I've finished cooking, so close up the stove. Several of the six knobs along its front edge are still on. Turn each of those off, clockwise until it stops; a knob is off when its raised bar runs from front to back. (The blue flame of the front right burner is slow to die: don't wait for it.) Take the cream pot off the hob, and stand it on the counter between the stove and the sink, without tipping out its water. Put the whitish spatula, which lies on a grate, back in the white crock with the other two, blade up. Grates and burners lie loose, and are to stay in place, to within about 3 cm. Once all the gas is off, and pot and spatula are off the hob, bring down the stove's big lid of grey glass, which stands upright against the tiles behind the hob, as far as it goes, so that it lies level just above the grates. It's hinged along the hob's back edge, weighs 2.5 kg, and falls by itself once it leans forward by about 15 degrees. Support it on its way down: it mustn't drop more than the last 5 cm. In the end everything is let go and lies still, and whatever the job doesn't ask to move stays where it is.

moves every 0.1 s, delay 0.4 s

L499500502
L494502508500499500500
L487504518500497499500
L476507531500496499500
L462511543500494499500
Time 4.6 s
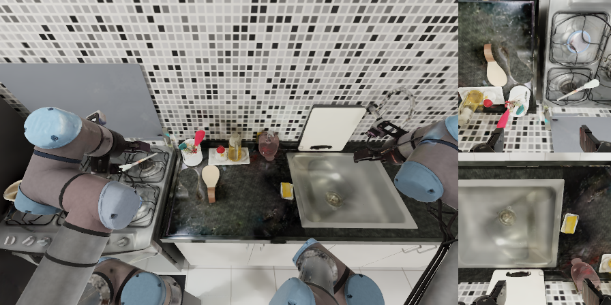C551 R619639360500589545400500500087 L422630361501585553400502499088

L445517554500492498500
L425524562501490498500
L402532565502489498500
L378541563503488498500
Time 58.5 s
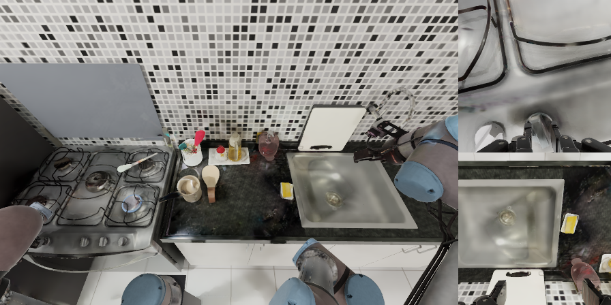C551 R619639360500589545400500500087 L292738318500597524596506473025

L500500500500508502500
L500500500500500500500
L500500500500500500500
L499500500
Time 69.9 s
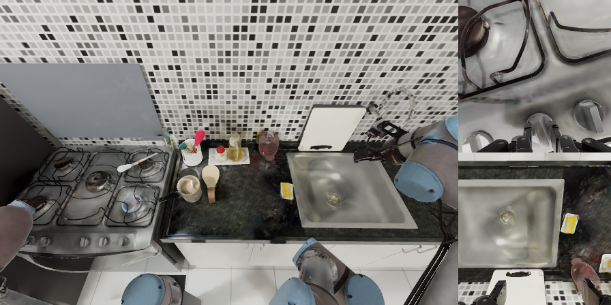C551 R619639360500589545400500500087 L275738318500597524594508466025

L500500500500500500500
L499499500
L499499500
L498499500
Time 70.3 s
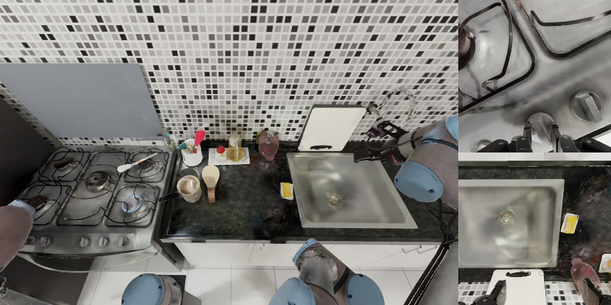C551 R619639360500589545400500500087 L275738318500597524588511455025

L498500500
L498500500
L498500500
L498500499
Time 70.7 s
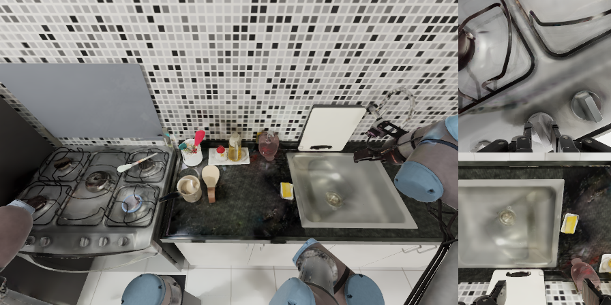C551 R619639360500589545400500500087 L275738318500597524589511455025

L498496499500492498500
L499492498500484497500
L507475504501488495500
L515459511503494493500
L528448525506505491509
L538444538508513490509
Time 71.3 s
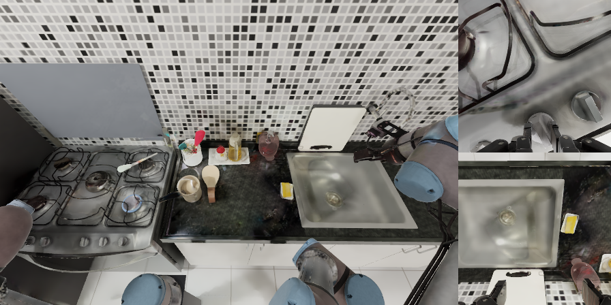C551 R619639360500589545400500500087 L275738318501597524589510456025

L532456533507513492509
L523469525505510495509
L513481515503506497500
L507489508502503499500
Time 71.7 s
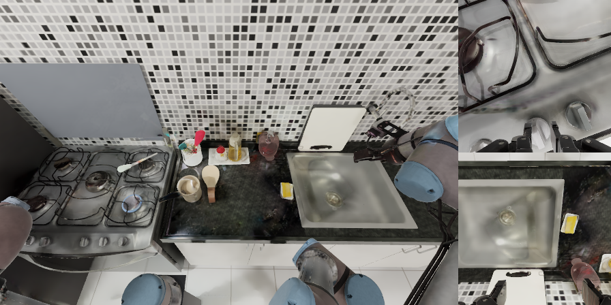C551 R619639360500589545400500500087 L279729322506596527592505460025

L503494504
L501496503
L500497501
hold
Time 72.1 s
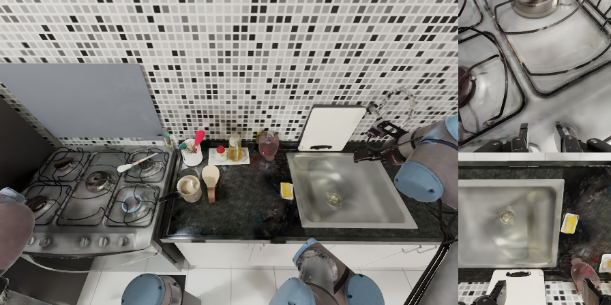C551 R619639360500589545400500500087 L285723327513594530588503452033

hold
hold
hold
hold
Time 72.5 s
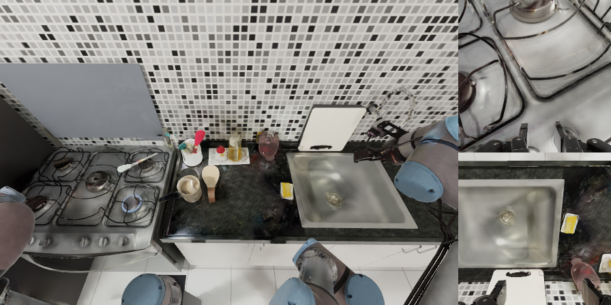C551 R619639360500589545400500500087 L285721328513594531588503452033

L505502512500501499500
L521503547502504498500
L547504595505510497500
L582505645509516494500
L574505626508514495500
L559504594506511496500
L584504611507514494500
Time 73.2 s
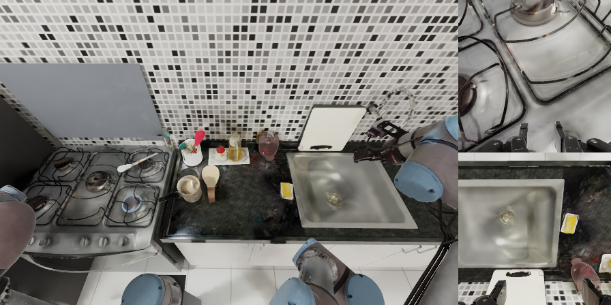C551 R619639360500589545400500500087 L287721334514594532587504451033

L567504583505511495500
L607504615506516492500
L587503589505513493500
L621503607506517491500
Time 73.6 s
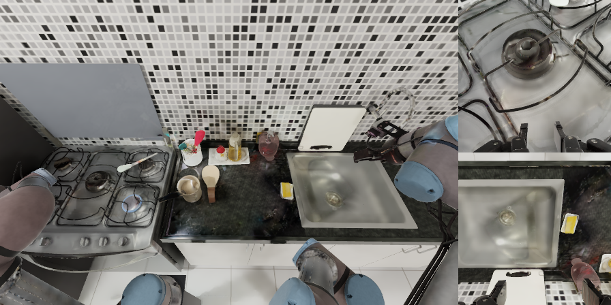C551 R619639360500589545400500500087 L304722364521591536581504442033

L595502580504513493500
L619502586505515491500
L591502562503511493500
L600502561503512493500
